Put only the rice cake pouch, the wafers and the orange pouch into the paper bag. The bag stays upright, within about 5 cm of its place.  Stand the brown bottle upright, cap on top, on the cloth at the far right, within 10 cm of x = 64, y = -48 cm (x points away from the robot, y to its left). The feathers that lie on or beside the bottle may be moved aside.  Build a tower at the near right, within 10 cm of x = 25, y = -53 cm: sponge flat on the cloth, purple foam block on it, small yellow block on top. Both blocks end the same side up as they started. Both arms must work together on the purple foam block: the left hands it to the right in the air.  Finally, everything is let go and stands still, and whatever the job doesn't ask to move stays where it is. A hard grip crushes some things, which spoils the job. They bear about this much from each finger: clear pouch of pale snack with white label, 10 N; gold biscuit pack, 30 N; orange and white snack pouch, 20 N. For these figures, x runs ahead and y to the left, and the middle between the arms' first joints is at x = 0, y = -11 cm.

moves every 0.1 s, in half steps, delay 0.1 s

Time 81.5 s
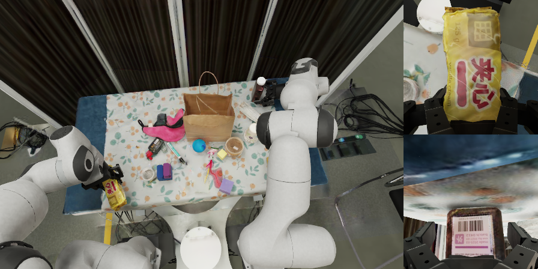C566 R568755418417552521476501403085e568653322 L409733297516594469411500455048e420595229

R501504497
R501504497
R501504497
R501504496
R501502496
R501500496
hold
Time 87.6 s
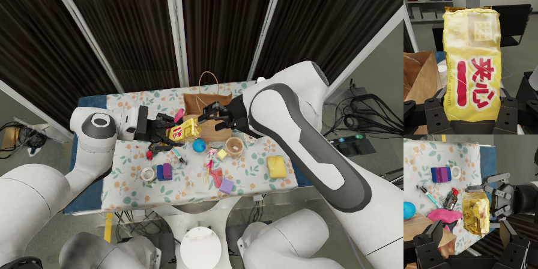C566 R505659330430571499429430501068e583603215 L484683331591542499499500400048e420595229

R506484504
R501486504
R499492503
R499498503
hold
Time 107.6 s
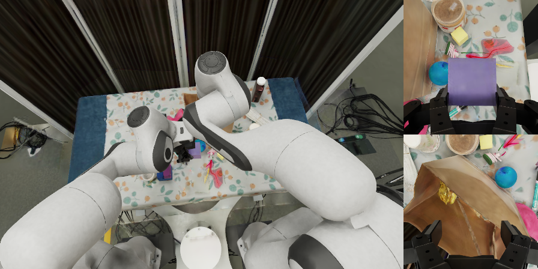C566 R508690359499598520422511438070e561594246 L487710326534594503507501400045e432594227

R501506406518430532500 L484490474498494501490
R495508408516430533500 L487494475
R489508408512430534500 L487492475
R485508410508430535500 L489492474
R481508411505428537500 L490490478
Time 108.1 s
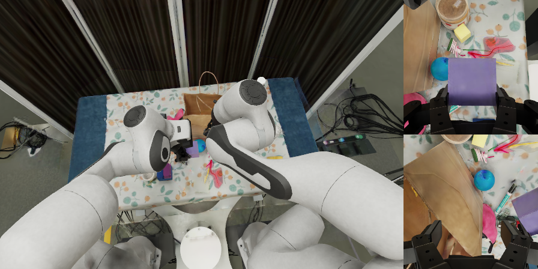C566 R508692345470593521454505411070e579597234 L486709326534594504510500400045e432594225

R478508414503428537500e609546491 L491490482
R477506417503428537500e603548502 L494490489
R476506415500430536500 L497494497
R479500429500442530500
R481494441499454526500 L503502503
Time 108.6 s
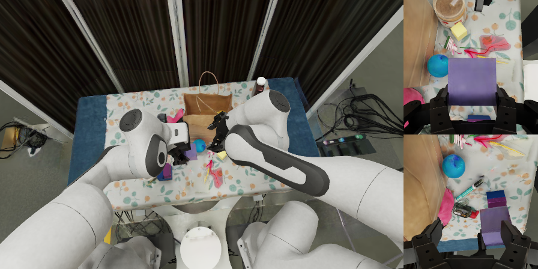C566 R505696332446584503494500400070e596604235 L484707323534594504511501401045e430594221

R486488460500470517500 L504506505
R491486474502482512500 L504506505
R494484483503488508500 L502506506
R497486486502492506500 L502506506
R498486488501494504500 L502506506
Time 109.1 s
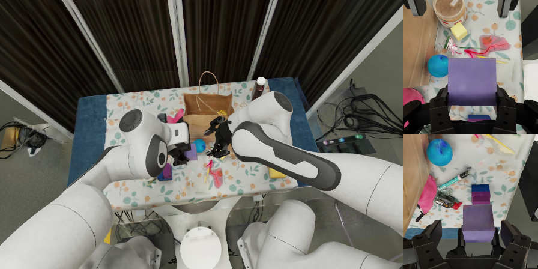C566 R504697328440580495508500400070e602607237 L484707323534594505511501401045e430594220

R498488488499494504500 L502506506
R499488490501496504500 L502506506
R500490494 L502504506
R501494496 L502502506
L503500508
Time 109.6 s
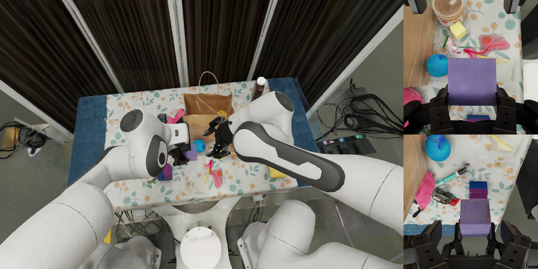C566 R503695326439579494511500401070e603608237 L484708323534594504511500401045e431594221

R504502499 L503496508
R504504501 L503496508
R505504502 L502496506
R505504502
R505504502
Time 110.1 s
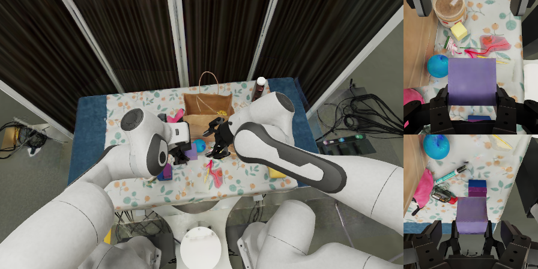C566 R503695326438578494511500401070e604608236 L485708324534594504511500401045e431594222

R503502503
R503502503
hold
hold
hold
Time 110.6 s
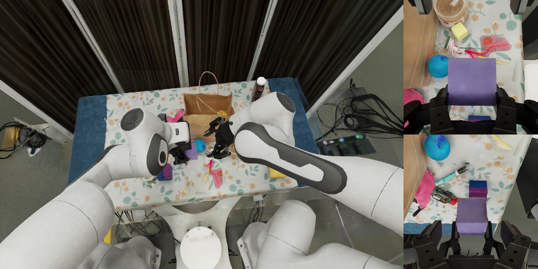C566 R503695326438578494511501401070e603608236 L485708324534594504511500401045e431594222

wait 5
R487520500
R476536498
R456558496
R440574498
R439574502
R449568505
R464550511
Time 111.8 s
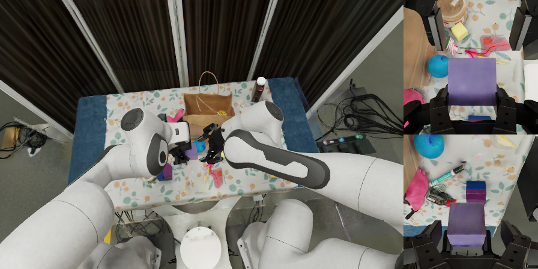C566 R497704323438578493511501401070e601606243 L485708324534594504511500401045e431594222

R475534513
R484518514
R488510515
R490504514
R490504514
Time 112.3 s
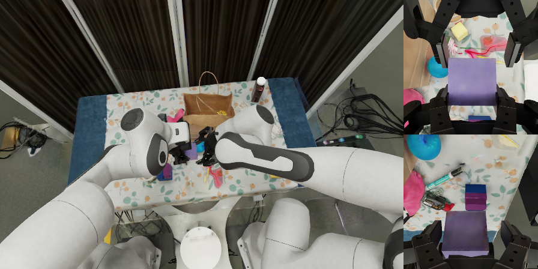C566 R494709323440579493512500401070e597604249 L485708324534594504511500401045e431594222

R490504514
R490504514
R491504512500500500460
R494502508500500500460
R496502508499500498461
R499500504500500500476
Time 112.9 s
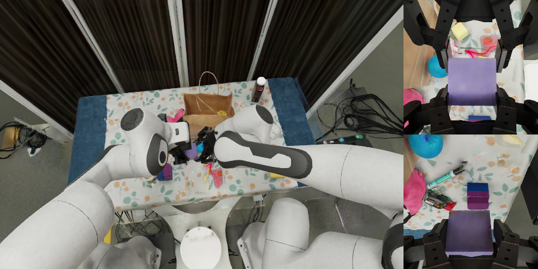C566 R493709324438579494511501401050e597604251 L484708324534594504511500401045e431594222

R500500500499500498485
R502500499500500500485
R502500499500500500485
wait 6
L501500497500500500525
L501500497500500500525
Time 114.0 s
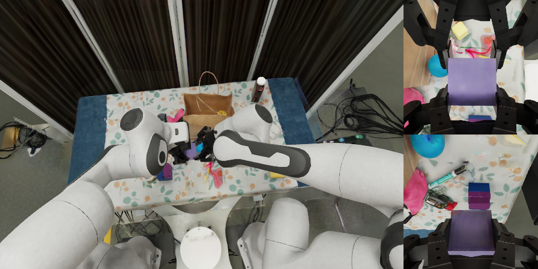C566 R492709325439579494511501401046e596604251 L484708324534594504511500401045e431594222

L501500497500500500525
L502498499500500500516
hold
hold
hold
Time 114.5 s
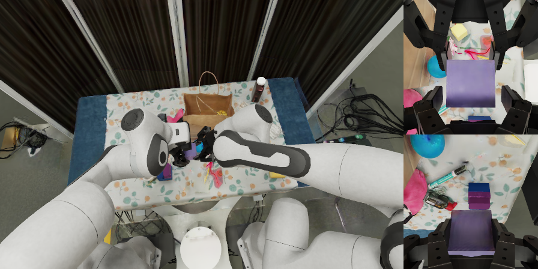C566 R493709325439579494511501401046e596604251 L485708324534594504511500401070e431594221

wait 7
L491482499
L485464499
L471424497500502500500
L460390495499504503500
R516504498e498498488 L472402493500520506475
R533508497e505500477 L487430492503536509475
R577518496 L510480492503554514476
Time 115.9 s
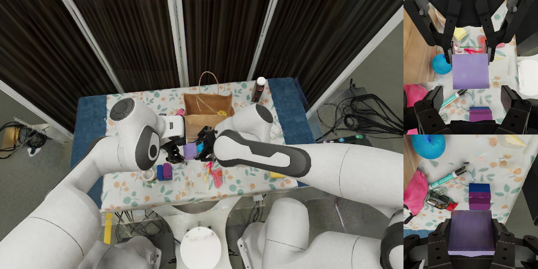C566 R494709325439579494511501401046e597604250 L481696323533594502505500400061e429595216

R612528492 L528522494502568516491
R643534490 L540546499502576518500
R659534486 L548558504505580520500
R660530485 L550562510506582517500
R655524483501500508490 L548564517510582516500
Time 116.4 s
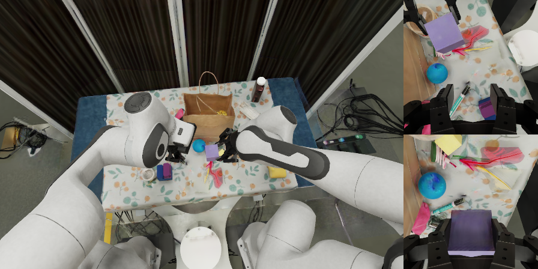C566 R518717326442581493511499401046e598604240 L485697320523597495464504407045e429595218

R650520485501500508490 L545564520515580512500
R646520486503498508490 L543564521518580509500
R648520492505498507490 L543564519520580508500
R652522497504498505490 L541564515519580506500
R657526499e503502501 L540564511521580505500
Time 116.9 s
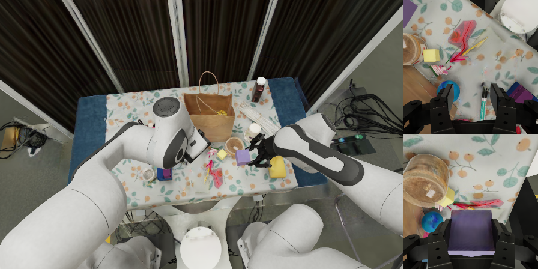C566 R548724323440579494510500400046e599606230 L492706322514599497424509436045e433594228

R661532500e502496523 L539568509521580505500
R668538500 L536570506524580506500
R673544496496494495490 L536570504524580506500
R642538499495494493490 L537570504521580505500
R609530502495492493490 L537570504521582505500
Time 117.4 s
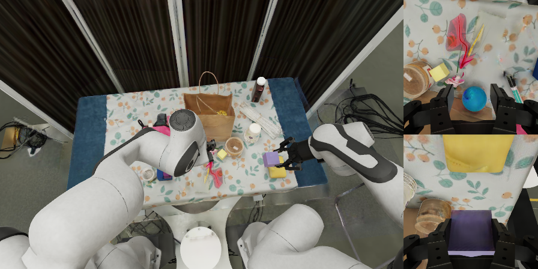C566 R578730322436577498507503400046e601608230 L499715323512599505403513481045e437594235

R559518505495492491490 L536570504521580505500
R525510504494492494490 L536572504523580505500
R506508500494492494490 L536572504524580506500
R501508497494492494490 L537572502524580506500
R502508495494494494490 L537572502522580507500
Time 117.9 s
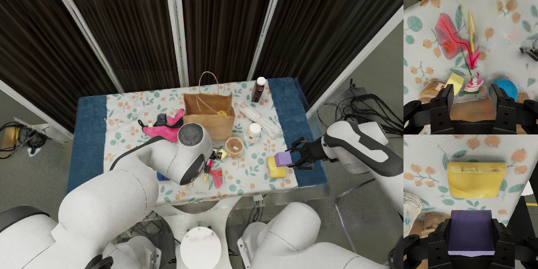C566 R589732323437577497508503400046e603608234 L505725324514598513406509532045e442595242

R504508494494494496490 L539570501521580505500
R503506497494496496490 L530562502517566505500
R504504499 L526552501514552504500
L516538498507532502500
L510526499504518501500
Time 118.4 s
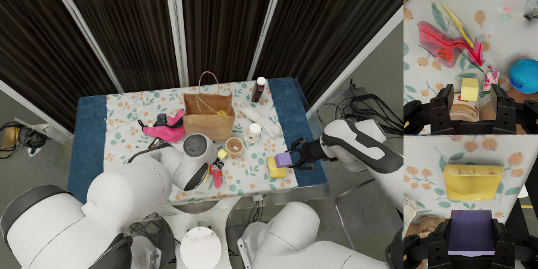C566 R589733322439579494511501401046e603608236 L511734325518597518427501568045e448597250

L506518500502508499500
L503512501
L503512501
L502514499
L502514499
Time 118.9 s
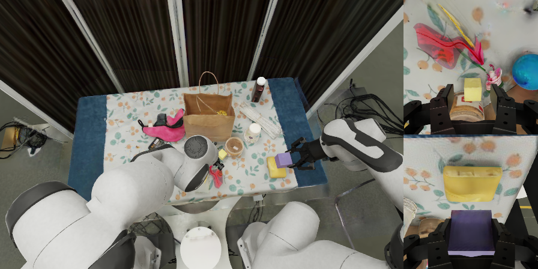C566 R589733322439579493511500401046e602607237 L511735325519597518431500572045e449597251

L502512499
L502510499
L502504499
hold
L503496501
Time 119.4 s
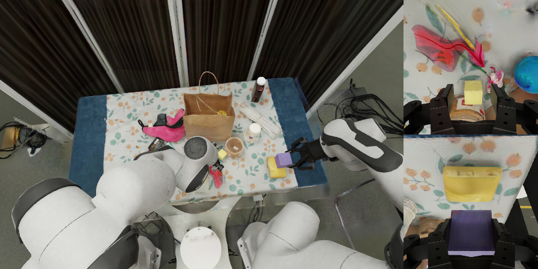C566 R589733322439579493511500401046e603608237 L511737325519597518431500572045e450598253

L503494501
L501496502
L501496502
L501496502
L501496502
L501496502
L500496500
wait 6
R496508501 L500508500
R496518501 L503520501
R496544501 L506546506
R495568504 L510574511
R493580509 L514588516500498500500
R489578512 L517594517
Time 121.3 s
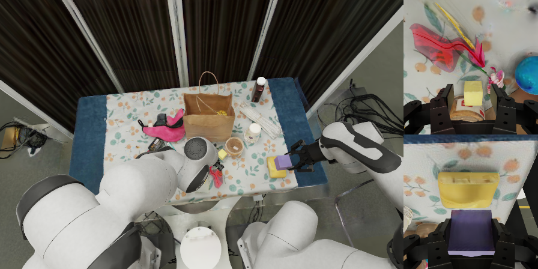C566 R590738321439579492511499401046e605609238 L512740325519596518431500572045e452599255

R492560513 L520586520
R496542514 L521576524
R503524514 L525558527
R507514514 L526544531
R512508515 L529532534
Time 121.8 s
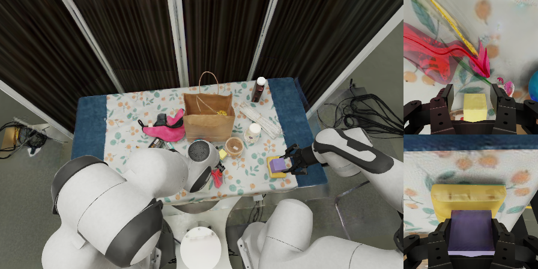C566 R587747321437577492511499401046e612614242 L514751327519597517431501572045e458605265

R512508515502502495490 L532524537
R512508515502502495490 L532522537
R512508515502502495490 L532524535
R510506511502500495525 L526526531
R507502508501500497525 L520526527
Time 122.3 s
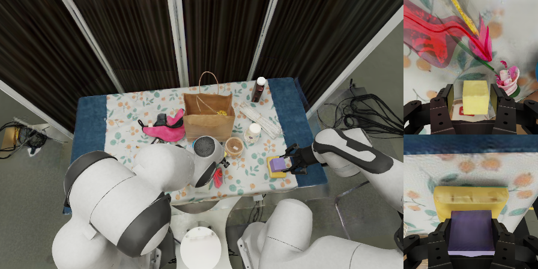C566 R587748322438578493511500401046e612614242 L520752332520596519431501572045e461608268

R506500506501500497525 L514526521
R507500502499500498516 L507524514
R511488500 L501522510
R516478498 L500520506
R534448499 L498520507
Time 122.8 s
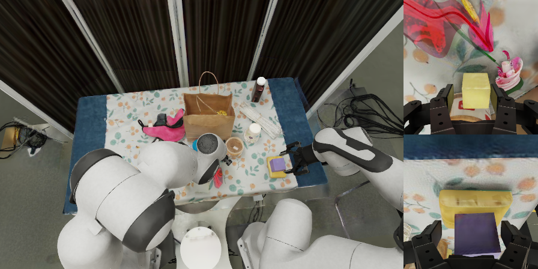C566 R589748323439579494510501401070e612614242 L522753334520596518431501572045e463609270

R548418498 L500518506
R568388499497502499500 L502514506499500503470
R579370502497506497500 L503508503499500503470
R586362508495514491500e421444469 L503502501500500500471
R585358512493520487500e414442478 L502498499500500500486
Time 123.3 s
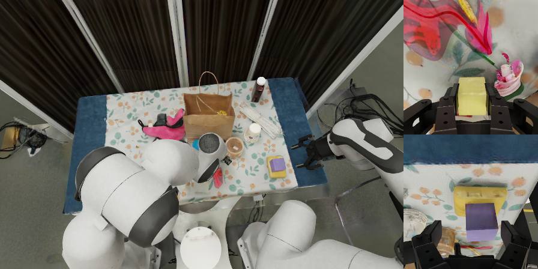C566 R600733327439580497509503400070e608612237 L522755335519597518430500572029e464611271

R583358517492524484500 L499496498500500500486
R579358521492526484500 L499496498500500500486
R579362521491526482500 L499484496
R578364523491526482500 L496470495
R576368524490526482500 L495434493
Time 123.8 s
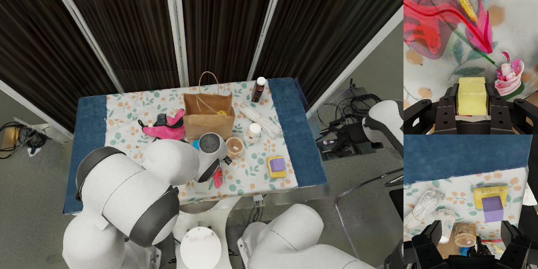C566 R619707333449586507492503400070e599606231 L522755335519597518430500572029e464610271

R574370524490526484500 L492398490
R555394519490522489500 L489364487
R537418514490516491500 L485342482
R512454504490508495500 L481360477
R493480498491504499500 L477388470
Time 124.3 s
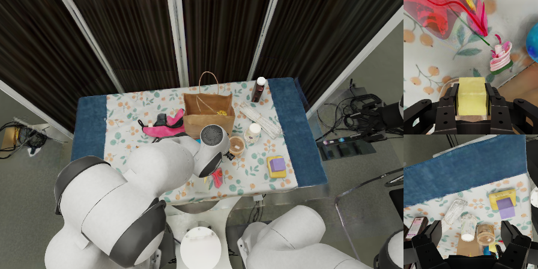C566 R634686339459590514477504403070e594603233 L523740337518597518430500572029e459605263

R481496494490500501500 L476434468
R476502492491500503500 L477470470
R476502492492498503500 L480492473
R476502494492498503500 L484498478
R481502494494498502500 L484496480
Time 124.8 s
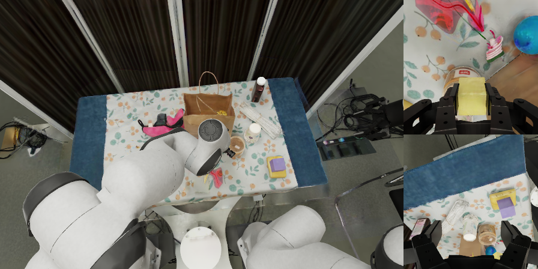C566 R635684339459590513476503403070e593602234 L522729335518597518430500572029e452599255

R487504494 L488494483
R496506495 L488492485
R499508496 L490490489
R501506497 L492490494
L495492498
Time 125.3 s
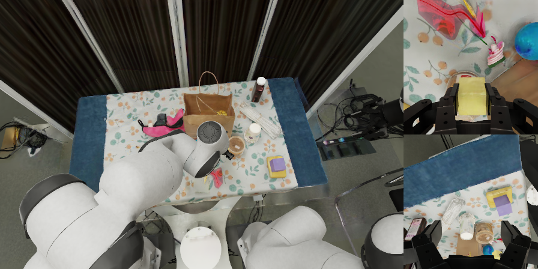C566 R633684338459591510476500403070e589600237 L521729333518597517430500572029e452599254

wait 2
L505504502
R499498503 L505506502
R497498503 L505506502
R497498503 L503506503
R497498503 L503506503
R497498503 L503506503
R497498503 L503506503
R497498503 L503506503
R497498503 L503506503
R497498503 L503506503
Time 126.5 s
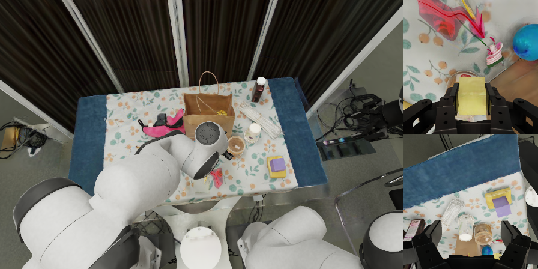C566 R633684338459591510477500403070e589600238 L520728332519597518430500572029e450598253

L503504503
L503500503
L503498503
L503496503
L503496503
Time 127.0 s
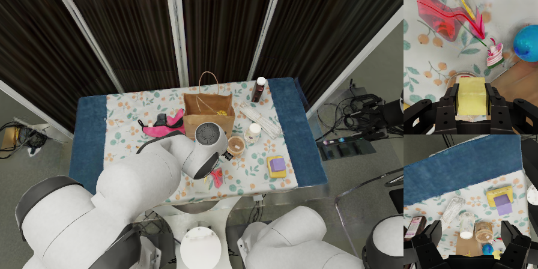C566 R632684338458590511477501403070e590601236 L520729332518597518430500572029e451598253

L503498503
hold
hold
hold
hold
L508494497500494500490
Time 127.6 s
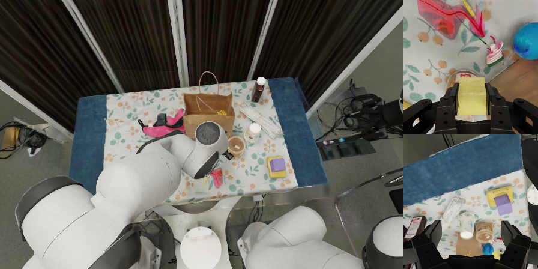C566 R632684338458590511477501403070e590601236 L520729333519596518430500572029e451598253

L515488495500486500490
L536470487500466500490
L553454481499450503490
L568440476499436503490
L574430476501430502490
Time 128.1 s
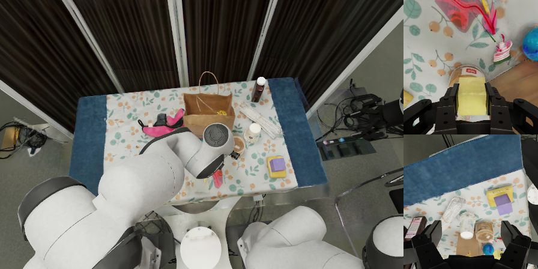C566 R632684338458590511476501403070e590601236 L526726331516597520419501559029e452599253

L582434479503432503490
L587444482503434503490
L602462487503442503490
L621484493503446503490
L642508499503454503490
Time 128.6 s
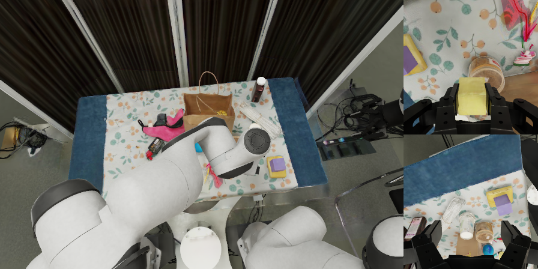C566 R632684338459590511476501403070e590601236 L544715325507597524402502522029e457600251

L656526504504458505490
L667536509504462505490
L670538512504462505490
L642530517506470504490
L611520520506476504490
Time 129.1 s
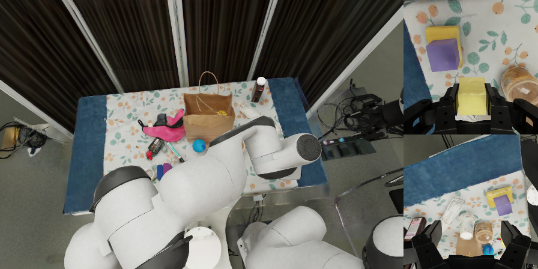C566 R632684338459590511477501403070e590601236 L572719322500597523400501498029e474610258

L566506523507484502490
L530492525507488502490
L506484523507492502490
L494480519508494504490
L491480516508494504490
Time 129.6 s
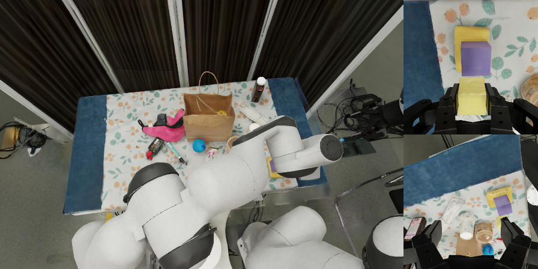C566 R632684338459590511477501403070e590601236 L584723323499597523400501491029e484619262

L490482514508496504490
L491486512507496502490
L494488506
L494492502
L494494500
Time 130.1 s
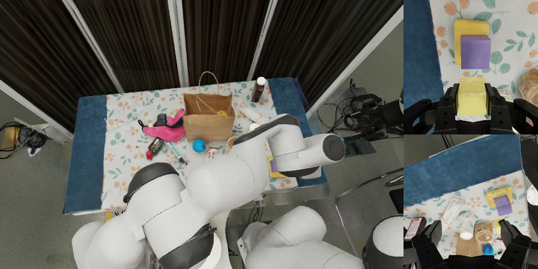C566 R632684338459590511477501403070e590601236 L584722325497597525401500489029e484619262

L495494498
L495496498
L495496498
L495500498
L495502498
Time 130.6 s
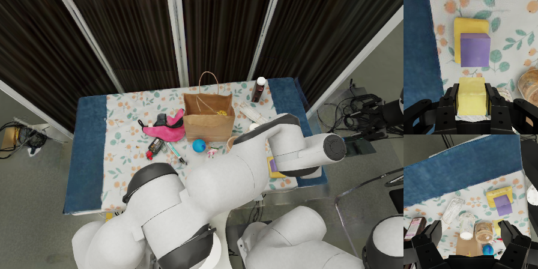C566 R632684338459590511477501403070e590601236 L583721325497596526401500488029e484619262

L496502495
L496504495
L497502497
hold
hold
hold
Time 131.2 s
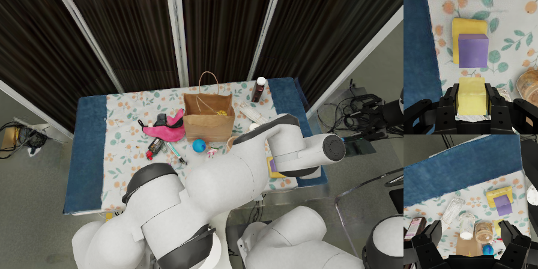C566 R632684338459590511477501403070e590601236 L583721325496597526401499488029e483618262

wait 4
L502510495
L502518489502500499490
L501538474508500497490
L502558463511500496490
L500568460509500497490
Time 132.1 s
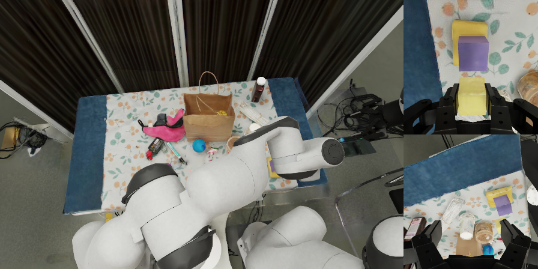C566 R632684338459590511477501403070e590601236 L583723323497596528401500489029e484618261

L500570464508500497490
L500554481
L503542497
L507528508
L508518512
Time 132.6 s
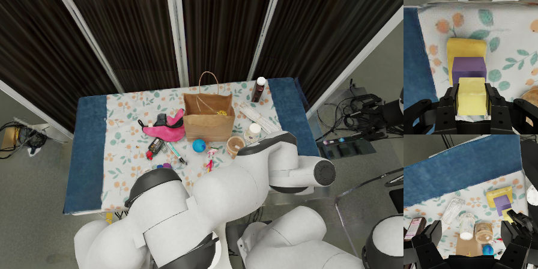C566 R633684338459590511477501403070e590601237 L582733316498595532401502490029e485618259

L510514511
L512514509
L513514508
L513514508
L513514506500498500521
L511510507500498500521
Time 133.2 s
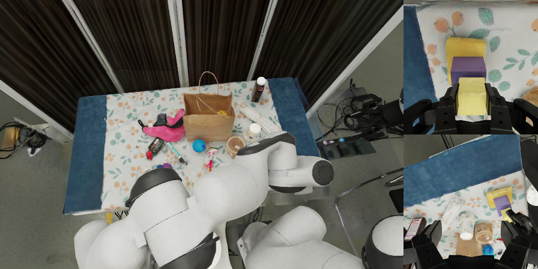C566 R633684338459591511477501403070e590601237 L582734317499595532401502489029e485619259

L512506509500500500521
L511500507500500500513
L508498506
L503496503
hold
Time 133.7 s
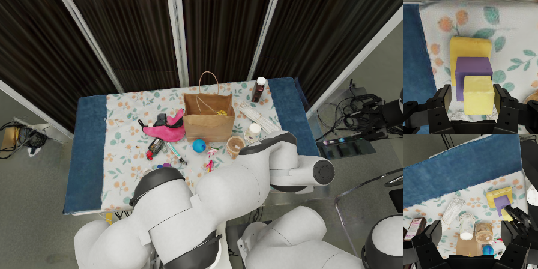C566 R633684338459591511477501403070e590601237 L583735318499595532401503489050e487620260

L495498498
L493498498
L495498498
L495498498
L497498497
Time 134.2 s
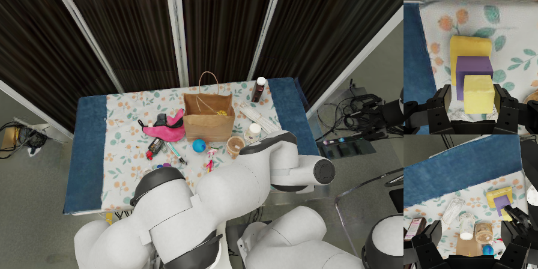C566 R633684338459591511477501403070e590601237 L583735318498595532401502488050e487620260

L497498497
L499498496
L499488496
L499478496
L499448496
L499420496
L489394493
L478378491
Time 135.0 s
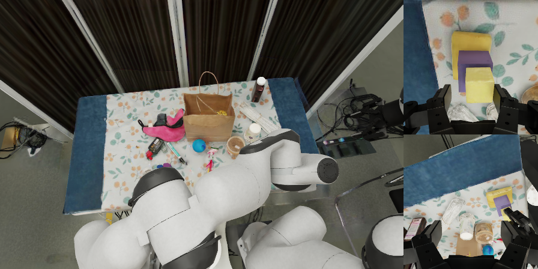C566 R633684338459591511477501403070e590601237 L584730319498594533401502489050e485619259

L452378483
L427384479493500498500
L421414475493500498500
L422440472491500499500
L441472470491500499500
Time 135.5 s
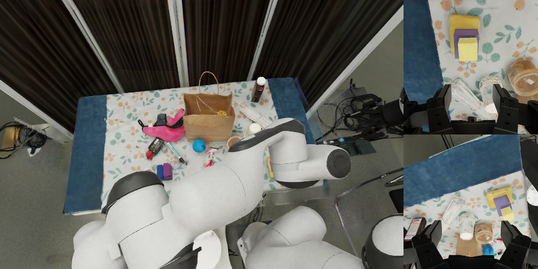C566 R633684338459591511477501403070e590601237 L578708320498593536401502489050e476610255

L460494470490500497500
L475506473490500497500
L483510476490502497500
L488508479490500497500
L489504481492500496500
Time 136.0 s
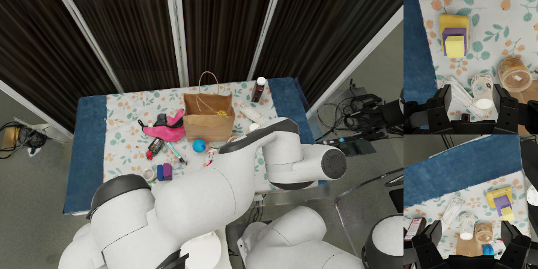C566 R633684338459591511477501403070e590601237 L573706318497594535401501489050e472606253

L491502486494502496500
L492498490
L494496494
L495496498
hold
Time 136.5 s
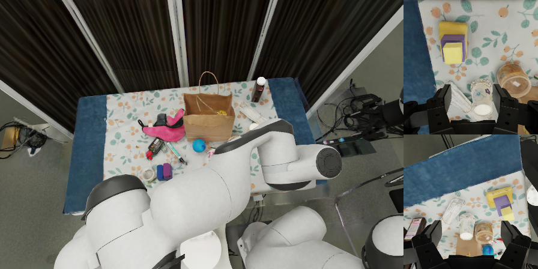C566 R633684338459591511477501403070e590601237 L572706316499595532401502489050e470605252

hold
L504504501
L505504502
L505504502
L505504502
L505504502
L505504502
L505504502
L505504502
L505504502
L505504502
L503502503
L503500503
